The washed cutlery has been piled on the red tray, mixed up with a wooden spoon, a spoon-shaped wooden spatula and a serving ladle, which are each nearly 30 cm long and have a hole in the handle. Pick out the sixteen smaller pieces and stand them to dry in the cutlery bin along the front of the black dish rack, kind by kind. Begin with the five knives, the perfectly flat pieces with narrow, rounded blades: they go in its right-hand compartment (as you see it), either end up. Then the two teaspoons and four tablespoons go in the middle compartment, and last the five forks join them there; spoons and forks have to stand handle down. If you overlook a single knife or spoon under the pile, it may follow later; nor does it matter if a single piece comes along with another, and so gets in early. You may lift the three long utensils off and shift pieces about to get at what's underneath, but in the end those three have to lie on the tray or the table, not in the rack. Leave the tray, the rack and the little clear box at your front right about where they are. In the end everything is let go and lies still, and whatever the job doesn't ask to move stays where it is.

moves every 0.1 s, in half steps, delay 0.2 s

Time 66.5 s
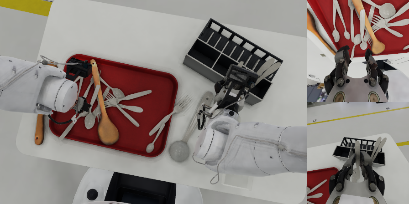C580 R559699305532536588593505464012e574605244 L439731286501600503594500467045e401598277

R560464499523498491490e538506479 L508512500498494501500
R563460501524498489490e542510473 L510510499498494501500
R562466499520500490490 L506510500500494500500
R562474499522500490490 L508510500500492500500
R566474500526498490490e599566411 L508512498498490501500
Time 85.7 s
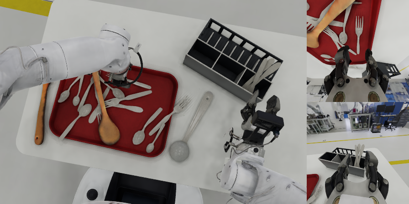C580 R577701291531498595595503469044e602643203 L475734311505600498529500596045e416627277

hold
hold
R487506499496496499500 L488496503
R475510499493492496500 L479492506
R454516499487486491500 L457488510
R437520499482480488500e500500500 L443484512
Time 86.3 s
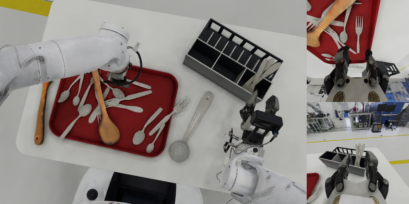C580 R574703290528501596596499472044e602642203 L472733312505600498529500596045e412625277

R427522500480478489500e499498504 L434482515
R432524497478480490500 L435480514
R429524498478478490500 L433480513
R427520500480478489500 L433480513
R427520500482478488500 L433480513
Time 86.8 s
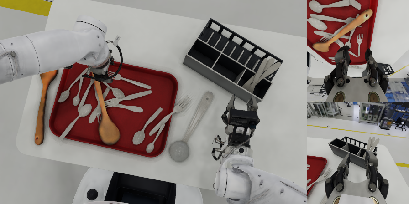C580 R557709290511518598599486492044e600640208 L456729315505600498529500596045e401620276

R427522500482476488500 L435480514
R427522500480476487500 L434480515
R427520500480478487500 L433480513
R427518500480478489500 L435480512
R427520500480476487500 L437480512
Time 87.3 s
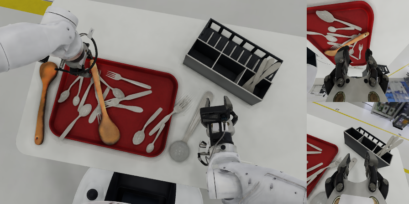C580 R541715289496534594596476512044e596636219 L441724318505600498530500596045e392616273

R427520500482476487500 L451486510
R427520500482476487500 L465490508
R429522500480478487500 L484496502e501482502
R430520501482478487500 L492498502e508480506
R430520501482476487500
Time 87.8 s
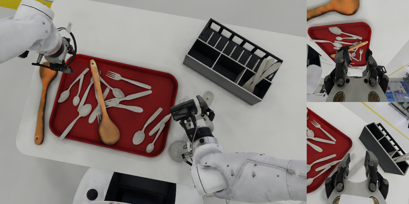C580 R523722288484553583589471536044e585629234 L431721320505600498529500596045e386613270

R432522501482476487500
R432520503482478487500
R432520503482478487500
R432520503482478488500 Le510484507
R435520504482478487500 Le513480509
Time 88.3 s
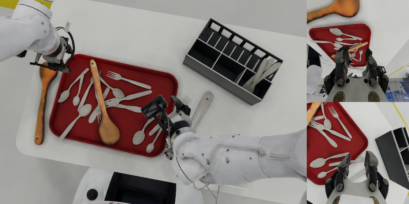C580 R505728287475569567576471558044e569621246 L430721320505600498529500596045e387611271

R441520504482478487500e418466528 L497498503
R443516506482478487500e424468520
R460512507483478486500
R467506507484478488500
R475506507482478487500 Le512482507
